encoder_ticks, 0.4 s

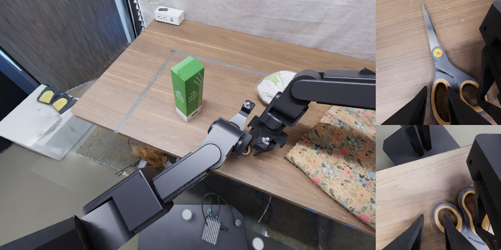R joints -66 42 99 -97 -1 66 -4, 405 -169 27, -33 29 -90, 63 78 1, 27. L joints 15 1 -56 96 7 20 -74, 452 -114 27, 41 -33 -85, -61 -79 1, 27. Torso joints 20. Base. Camera 215 26 510, 50 0 -87, 0 -100 0
1297,2526,3169,947,2033,2798,1997,27,2222,2065,1409,3138,2129,2280,1204,27,20,0,0,2048

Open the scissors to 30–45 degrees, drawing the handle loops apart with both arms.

1306,2522,3174,956,2046,2790,1989,28,2222,2064,1409,3126,2131,2280,1216,28,20,0,0,2048
